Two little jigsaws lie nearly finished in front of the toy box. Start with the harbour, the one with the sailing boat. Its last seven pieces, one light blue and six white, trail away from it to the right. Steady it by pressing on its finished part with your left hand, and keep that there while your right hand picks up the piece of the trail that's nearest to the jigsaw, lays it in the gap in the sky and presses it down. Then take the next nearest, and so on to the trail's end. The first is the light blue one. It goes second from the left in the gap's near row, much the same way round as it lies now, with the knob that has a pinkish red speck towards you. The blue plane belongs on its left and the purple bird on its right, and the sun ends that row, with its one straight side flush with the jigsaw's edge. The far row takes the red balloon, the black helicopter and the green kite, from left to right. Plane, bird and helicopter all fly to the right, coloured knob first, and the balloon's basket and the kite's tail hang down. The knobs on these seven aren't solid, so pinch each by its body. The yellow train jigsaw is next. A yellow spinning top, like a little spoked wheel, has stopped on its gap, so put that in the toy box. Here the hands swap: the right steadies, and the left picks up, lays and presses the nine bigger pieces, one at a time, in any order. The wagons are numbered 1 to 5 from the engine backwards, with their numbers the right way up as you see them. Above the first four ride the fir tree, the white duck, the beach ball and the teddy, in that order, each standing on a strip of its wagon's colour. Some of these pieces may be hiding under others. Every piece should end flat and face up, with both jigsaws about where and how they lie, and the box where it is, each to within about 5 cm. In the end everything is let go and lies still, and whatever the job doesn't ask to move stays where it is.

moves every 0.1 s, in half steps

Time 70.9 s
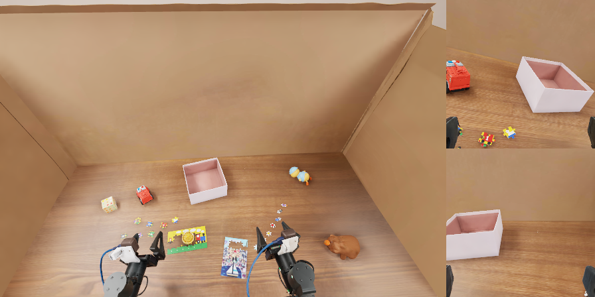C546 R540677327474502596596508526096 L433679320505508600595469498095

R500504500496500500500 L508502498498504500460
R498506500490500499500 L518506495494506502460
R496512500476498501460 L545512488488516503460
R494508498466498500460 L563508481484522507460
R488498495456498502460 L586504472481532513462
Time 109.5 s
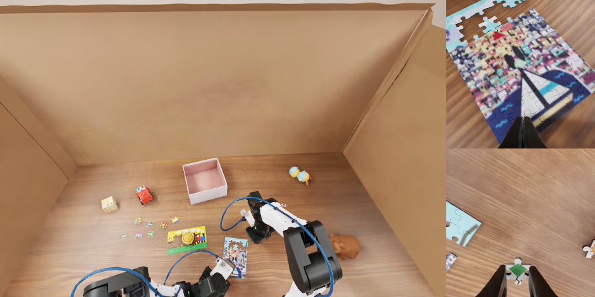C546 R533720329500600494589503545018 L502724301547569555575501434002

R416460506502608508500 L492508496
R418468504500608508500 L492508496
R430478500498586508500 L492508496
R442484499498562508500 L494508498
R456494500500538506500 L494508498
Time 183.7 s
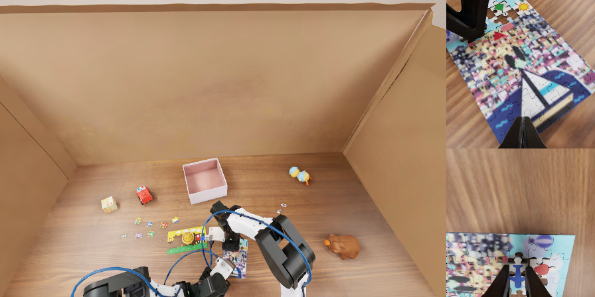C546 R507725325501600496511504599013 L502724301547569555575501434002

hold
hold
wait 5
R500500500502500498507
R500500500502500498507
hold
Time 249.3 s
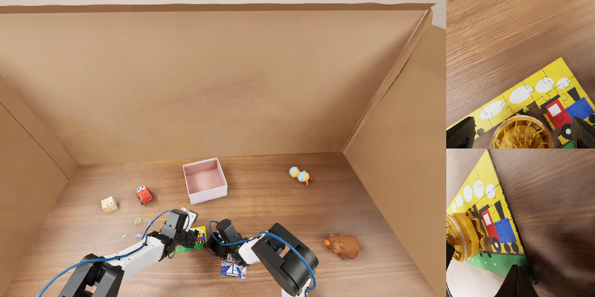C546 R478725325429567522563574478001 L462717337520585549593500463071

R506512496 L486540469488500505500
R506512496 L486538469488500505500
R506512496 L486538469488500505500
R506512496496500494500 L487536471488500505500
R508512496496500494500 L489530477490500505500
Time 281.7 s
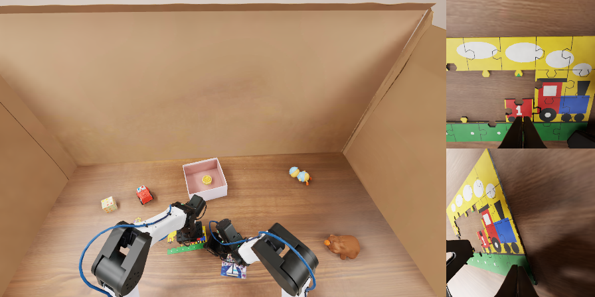C546 R478725325429567521564574478001 L465722330501600502598498518002

R504508498 L502496504
R504508498 L504496504
R504508498 L504496504
R504508498 L504496504
R504508498 L502496504
R504508498 L502496504
R504508498 L502498504
R504508498
R504508498
R504508498
R504508498 L496490504500500502538
R504508498 L492478506500502502538
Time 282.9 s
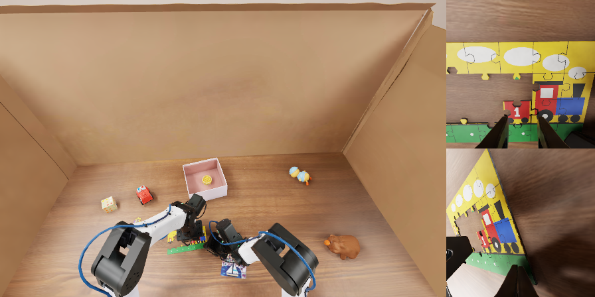C546 R478725325429567521564574478001 L466720332502600503598497518031

R504508498 L469468516498510502518
R504508498 L447464527498520504500
R504508498 L447470527498522502500
R504508498 L442480529498528502500
R504508498 L436490529496532504500
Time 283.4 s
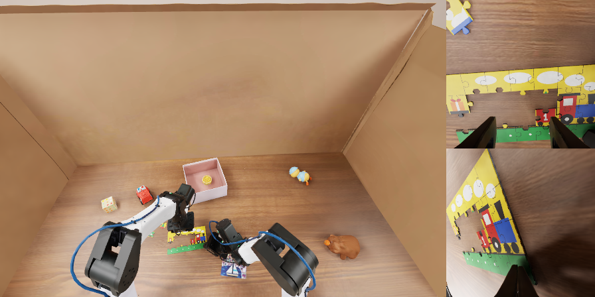C546 R478725325429567521564574478001 L456713339502600504599498510040

R504508498 L426494532496534504500
R504508498 L443504521494530504500
R504508498 L443518517490532505500
R504508498 L439530517486534505500
R504508498 L433534519486532505500
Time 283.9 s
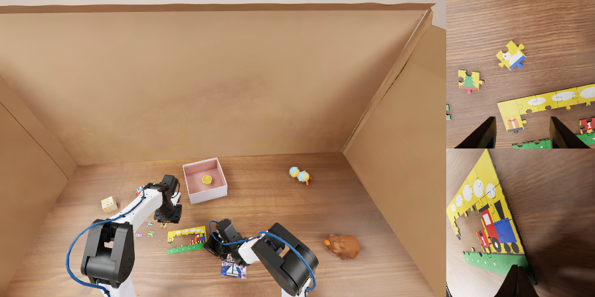C546 R478725325429567521564574478001 L442711346501600504600499495040

R504508498 L443532513488530503500
R504508498 L458536504488528503500
R504508498 L466538498488526503500
R504508498 L470542494488522501500
R504508498 L474540493488518501500
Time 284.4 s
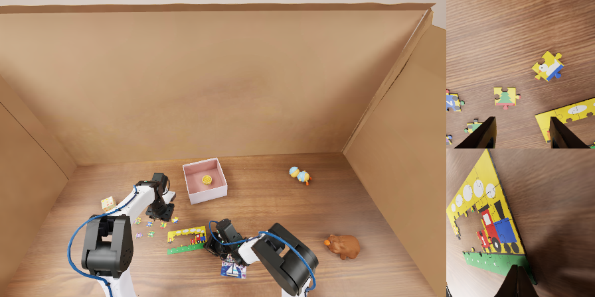C546 R478725325429567521564574478001 L433714349500600502598500481040

R504508498 L478536495490516501500
R504508498 L484536497490514501500
R504508498 L488536495492510502500
R504508498 L490538493492504502500
R504508498 L493540488492502502500
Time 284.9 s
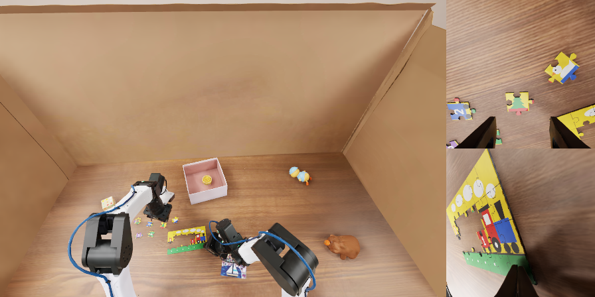C546 R478725325429567521564574478001 L431715350500600503597500476040

R504508498 L495542484490500501500
R504508498 L495542478488500501500
R504508498 L497542474486500501500
R504508498 L497542472486500501500
R504508498 L497542472486500501500
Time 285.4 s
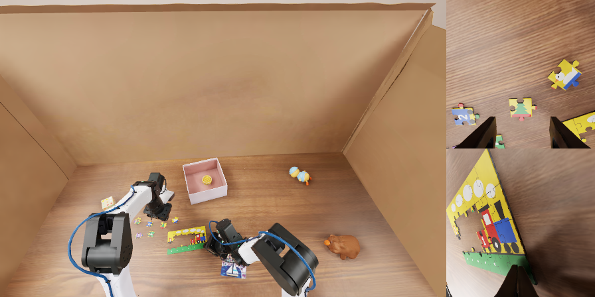C546 R478725325429567521564574478001 L430715351500600505597501476040

R504508498 L498542470484500501500
R504508498 L497532476486502501500
R504508498 L499518486492502500500
R504508498 L498506492
R504508498 L500502494
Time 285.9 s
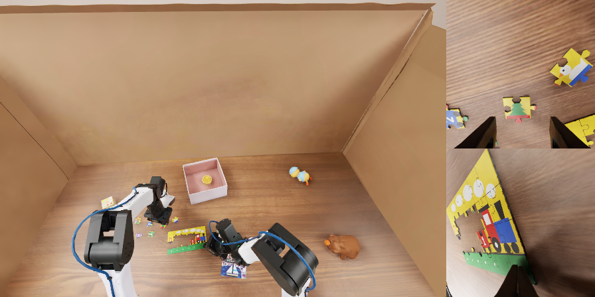C546 R478725325429567521564574478001 L430720348500600498597499475040

R504508498
R504508498
R504508498
R504508498
R504508498 L498510498500494500500
R504508498 L496518496500492500500
R504508498 L496520496500490500500
R504508498 L496516502502488500500
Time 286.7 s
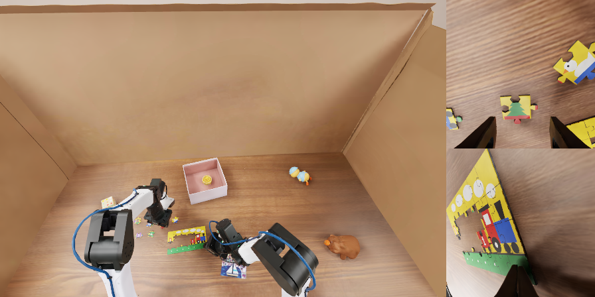C546 R478725325429567521564574478001 L430723346500600497597499476040

R504508498 L498514504502488500500
R504508498 L498512506504490500500
R504508498 L498510506502492500500
R504508498 L498508504502494500500
R504508498 L498506506502494500500
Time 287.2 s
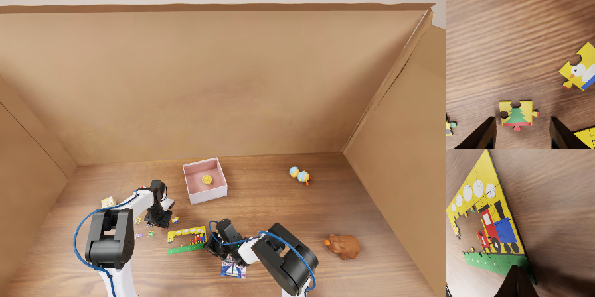C546 R478725325429567521564574478001 L430725346500600496598499478040

R504508498 L498508506502494500500
R504508498 L498512506
R504508498 L498510506
R504508498 L500504506
R504508498 L500504504
R504508498 L500504504
R504508498 L500504504
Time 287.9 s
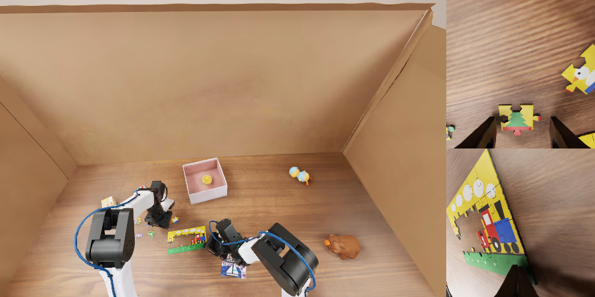C546 R478725325429567521564574478001 L430726346500600496598499479040

R504508498 L500504504
R504508498 L500504504
R504508498 L500504504
R504508498 L500504504
R504508498 L500504504
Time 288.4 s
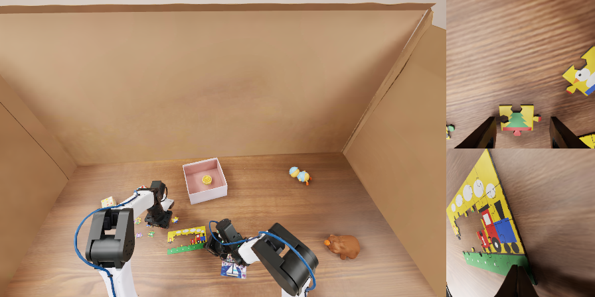C546 R478725325429567521564574478001 L430726346500600497598499481040

R504508498 L500504504
R504508498 L500504502
R504508498 L500504502
R504508498 L500496506504500500500
R504508498 L500488508506500500500
R504508498 L499476512510500501500
R504508498 L499464516514500501500
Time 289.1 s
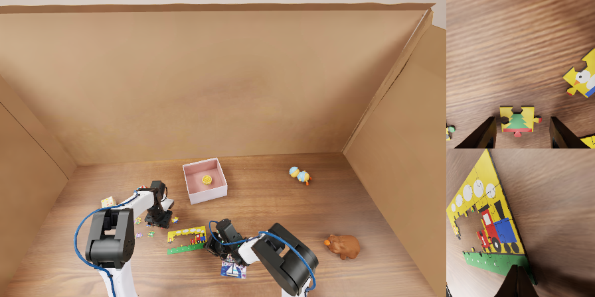C546 R478725325429567521564574478001 L429726346500600498598499481040

R504506498 L499458518510500501500
R504508498 L499452520508500500500
R504508498 L499454518504500500500
R504508498 L501458522504500500500
R504508498 L499466522
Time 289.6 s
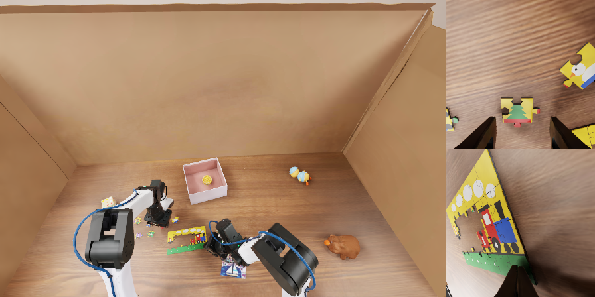C546 R478725325429567521564574478001 L429724346500600496598499481040

R504508498 L499476518506500500500
R504508498 L499478516506500500500
R504508498 L499478516506500500500
R504508498 L501478514506500500500
R504508498 L499478514506500500500
R504508498 L499478514
R504508498 L499478516506500500500
R504508498 L499480514506500500500
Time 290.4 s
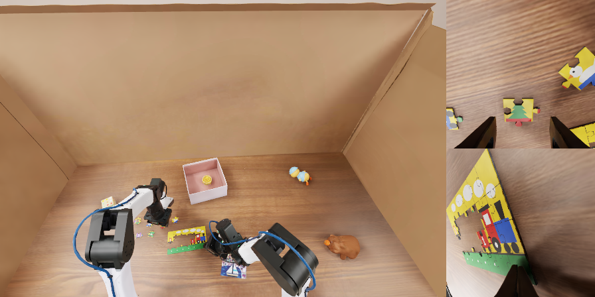C546 R478725325429567521564574478001 L429723347500600497598499481040

R504508498 L499484510
R504508498 L500488504
R504508498 L500490504
R504508498 L500490504
R504508498 L500494502
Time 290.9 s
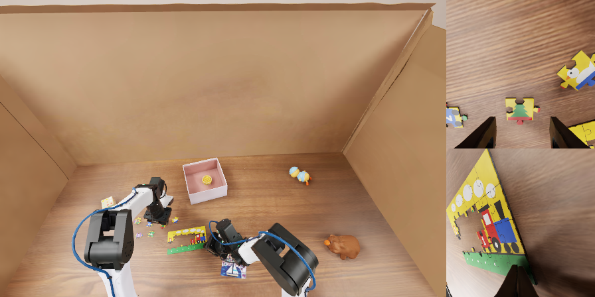C546 R478725325429567521564574478001 L429721348500600498598499481040

R504508498
R504508498
R504508498
R504508498
R504508498 L500510498
R504508498 L500516496
R504506498 L501520490
R504508498 L501524488
R504508498 L499528484
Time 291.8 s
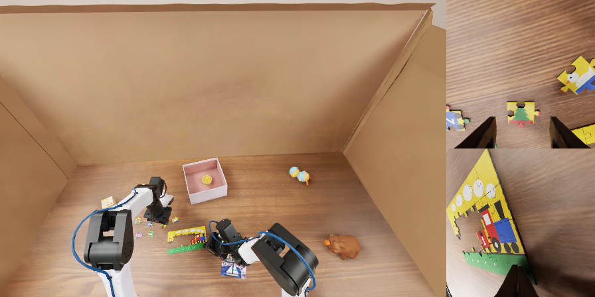C546 R478725325429567521564574478001 L429721349500600500598500481040

R504508498 L499528482
R504508498 L501528482
R504508498 L501526482
R504508498 L501526482
R504508498 L499530482494500500500
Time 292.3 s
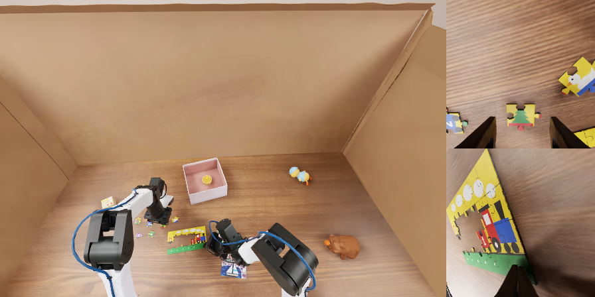C546 R478725325429567521564574478001 L429722349500600501598500481040

R504508498 L499534480492500500500
R504508498 L501532480492500500500
R504508498 L499530480492500500500
R504508498 L499530480490500499500
R504508498 L499530478490500499500
R504508498 L499530480492500500500
R504508498 L501530480490500499500
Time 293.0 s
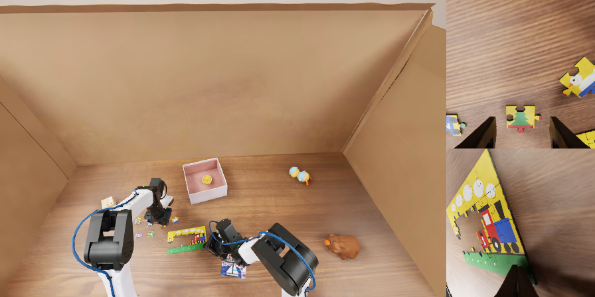C546 R478725325429567521564574478001 L429723348500600500598500481040

R504508498 L501528482492500500500
R504508498 L501522486494500500500
R504508498 L501516490
R504508498 L500508498
R504508498
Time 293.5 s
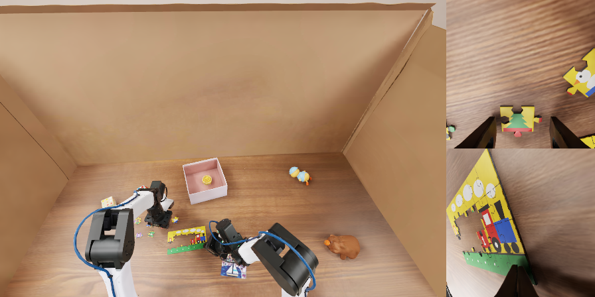C546 R478725325429567521564574478001 L429726346500600497598499481040

R504508498
R504508498
R504508498 L500502500500500500486
R504508498 L500502500500500500486
R504508498 L500502500500500500493
R504508498
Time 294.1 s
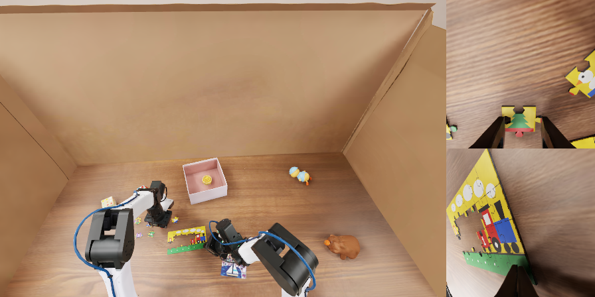C546 R478725325429567521564574478001 L429726346500600498598500481027

R504508498
R504508498
R504508498 L502490504504500500500
R504508498 L501476510508500500500
R504508498 L508462506506496500500
R504508498 L516450505506492498500
R504508498 L542440498506482496500
R504508498 L566430497508474496500
R504508498 L580430498510472495500
R504508498 L588440495510468493500
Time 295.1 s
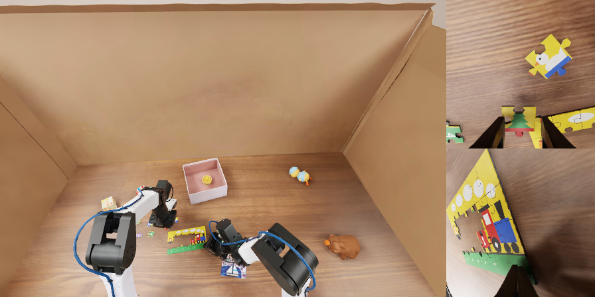C546 R478725325429567521564574478001 L437721344500600496600499492027

R504508498 L589450489506466492500
R504508498 L589456481502466492500
R504508498 L589464477500468492500
R504508498 L581468478502470492500
R504508498 L573468480502472492500
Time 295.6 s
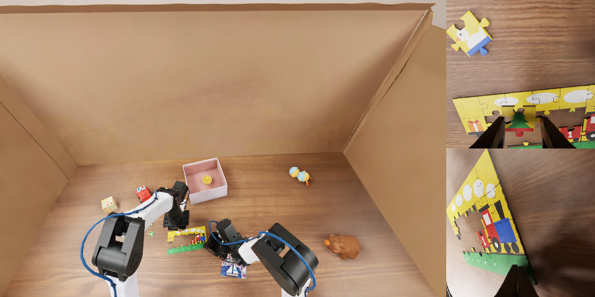C546 R478725325429567521564574478001 L453719340503600495600498509027

R504508498 L559468481502476494500
R504508498 L549472485502482494500
R504508498 L543476484502490494500
R504508498 L537476486502494496500
R504508498 L529482487
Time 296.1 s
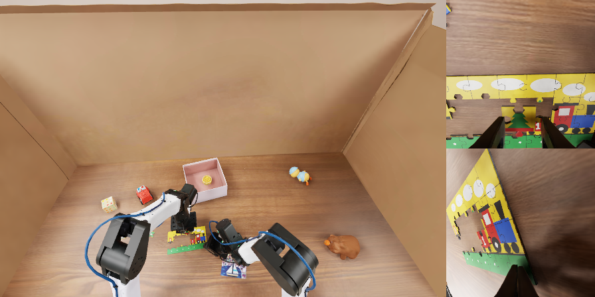C546 R478725325429567521564574478001 L460719338504600494598497517027

R504508498 L522486491
R504508498 L518492491504498500500
R504508498 L518492495
R504508498 L518492497
R504508498 L514494497
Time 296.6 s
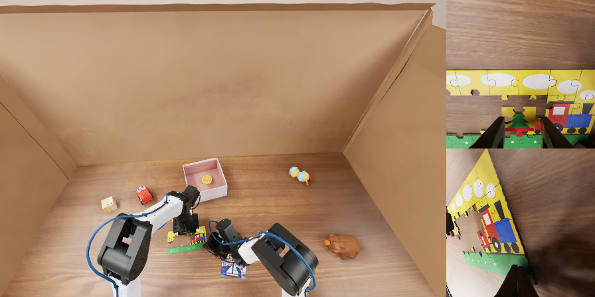C546 R478725325429567521564574478001 L461720336504600494598497519027

R504508498 L512494497504502500500
R504508498 L512492497
R504508498 L512490499
R504508498 L510490499
R504508498 L510490499
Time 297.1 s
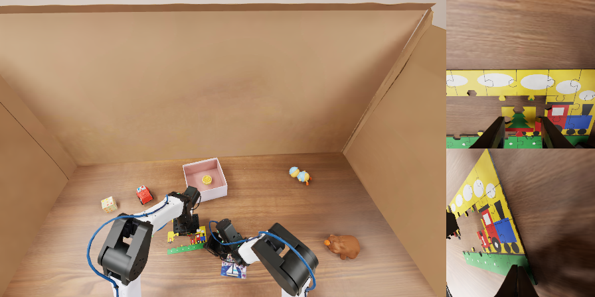C546 R478725325429567521564574478001 L462721336504600494598497519027

R504508498 L510490499
R504508498 L508490498
R504508498 L502490500
R504508498 L500490502
R504508498 L500490504
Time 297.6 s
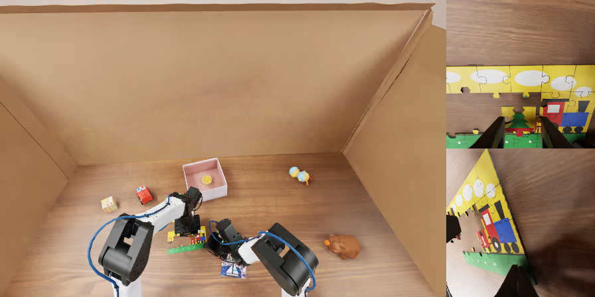C546 R478725325429567521564574478001 L463721336503600494598498518027

R504508498 L500490504
R504508498 L500492502
R504508498 L500496502
R504508498
R504508498
R504508498
R504508498 L502506498502500502500
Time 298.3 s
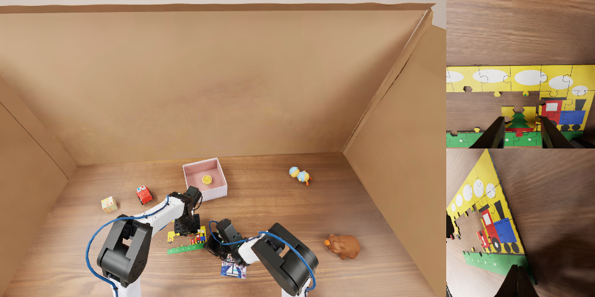C546 R478725325429567521564574478001 L463720336503600496598497518027

R504508498 L504512496
R504508498 L504516494502502504500
R504508498 L504516496
R504508498 L504516498
R504508498 L502520498500498504500
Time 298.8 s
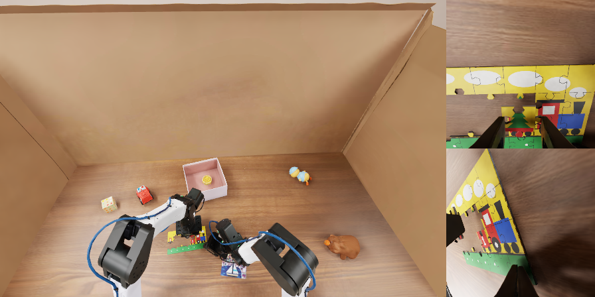C546 R478725325429567521564574478001 L464721336502600498599498517027

R504508498 L500520496
R504508498 L500522494
R504508498 L498522494
R504508498 L498522494
R504508498 L498520494496500504500
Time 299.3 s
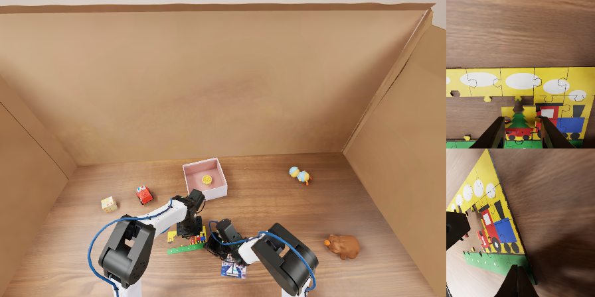C546 R478725325429567521564574478001 L465722336501600499598499517027

R504508498 L498520494
R504508498 L498520494
R504508498 L498520496
R504508498 L498518494
R504508498 L498514496
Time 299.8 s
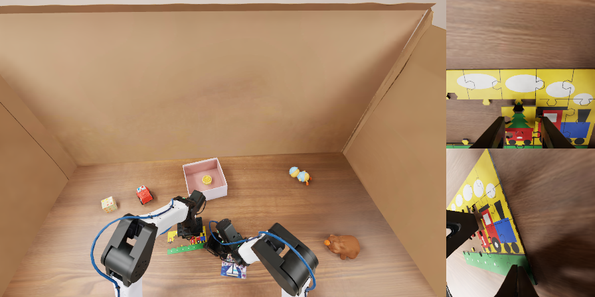C546 R478725325429567521564574478001 L465724335500600498598500517027

R504508498 L500506498
R504508498
R504508498
R504508498
R504508498
R504508498
R504508498
R504508498
R504508498
R504508498 L500500500500500500507
R504508498 L500500500500500500507
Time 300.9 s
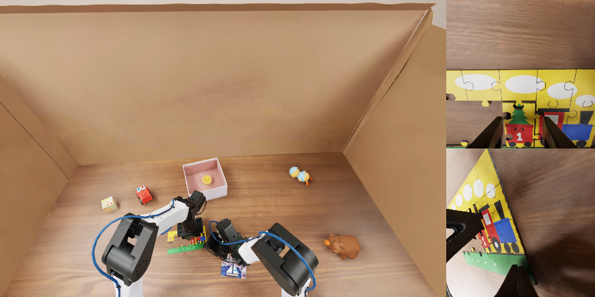C546 R478725325429567521564574478001 L465724335500600497598500517032

R504508498
R504508498
R504508498 L502494502502500500500
R504508498 L502488504504500498500
R504508498 L502488504
R504508498 L502488504
R504508498 L502488504
R504508498 L502488504
R504508498 L502488504
R504508498 L502488504
R504508498 L502488504
R504508498 L500490504
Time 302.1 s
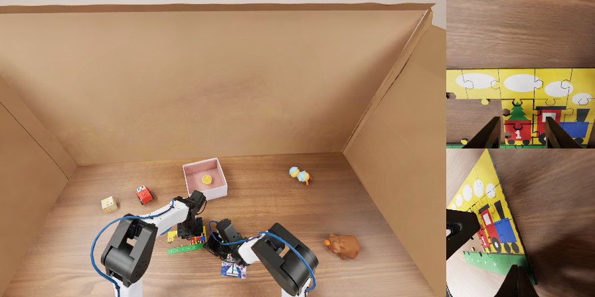C546 R478725325429567521564574478001 L465723335500600499599500517033

R504508498 L500496502
R504508498
R504508498
R504508498
R504508498
R504508498 L500500500500500500472
R504508498 L500500500500500500472
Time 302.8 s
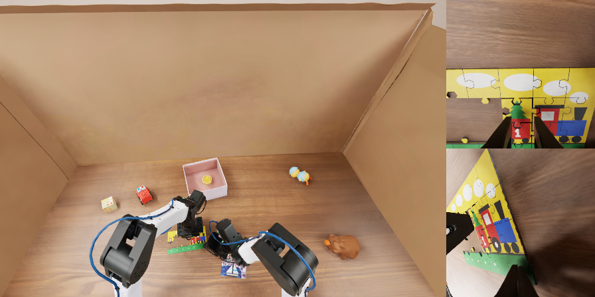C546 R478725325429567521564574478001 L465723335501600499599500517010

R504508498 L500500500500500500489
R504508498
R504508498
R504508498
R504508498 L496506504500498500500
R504508498 L492510508498496502500
R504508498 L492514504
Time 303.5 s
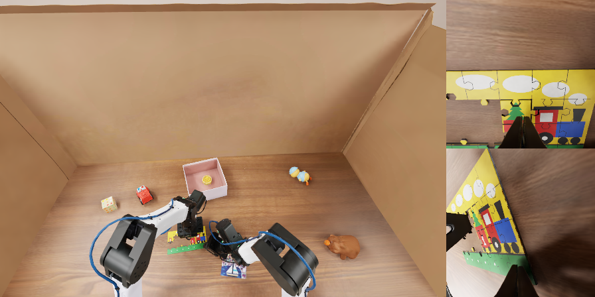C546 R478725325429567521564574478001 L465723336501600500599499517002

R504508498 L492516500
R504508498 L492520500494498504500
R504508498 L490524495492498504500
R504508498 L490528493490498503500
R504508498 L488530491490498505500
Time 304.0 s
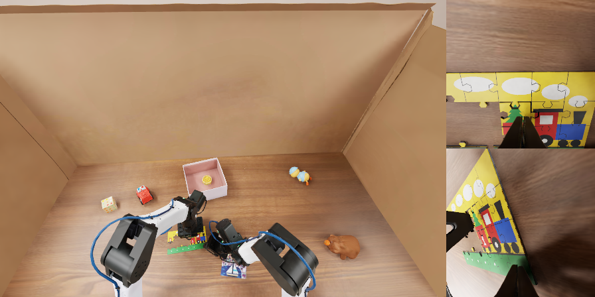C546 R478725325429567521564574478001 L465724336501600500599499517002

R504508498 L488528493490498505500
R504508498 L490524495492498504500
R504508498 L490522495492498504500
R504508498 L490520495492498504500
R504508498 L490520495492498504500
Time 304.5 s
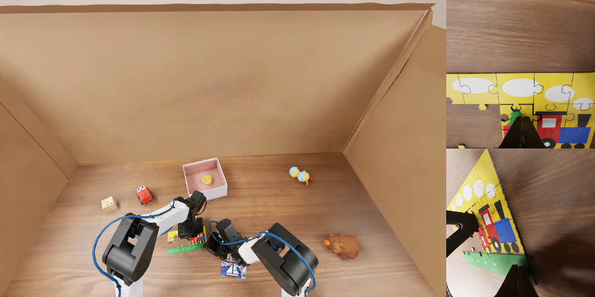C546 R478725325429567521564574478001 L465725335500600498599500517002

R504508498 L490520495494498504500
R504508498 L494498504500498500500
R504508498 L497480510506498498500
R504508498 L499474514508498496500
R504508498 L499468516510498497500
R504508498 L499468514510498497500
R504508498 L501470514510498497500
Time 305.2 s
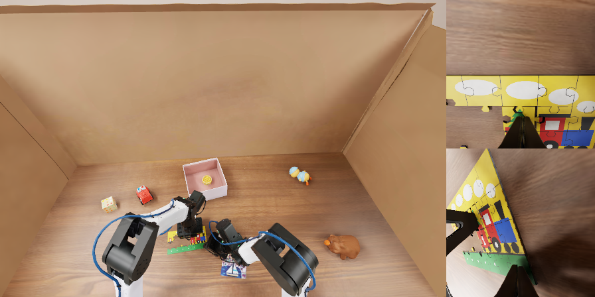C546 R478725325429567521564574478001 L464725336500600498598500518002

R504508498 L503470512508500496500
R504508498 L503472512508500498500
R504508498 L503472512508500496500
R504508498 L503472514510500497500
R504508498 L503474512508500496500
R504508498 L502484508
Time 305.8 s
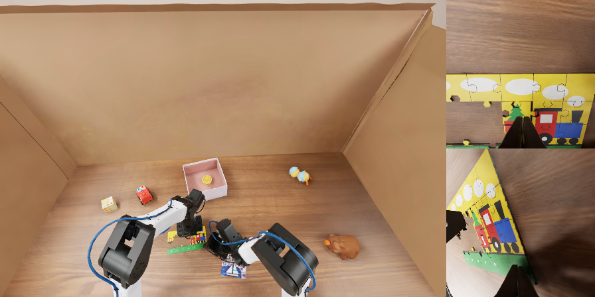C546 R478725325429567521564574478001 L465722337502600501598498518002

R504508498 L502494504
R504508498 L502498504
R504508498 L502498504
R504508498 L502498504
R504508498
R504508498
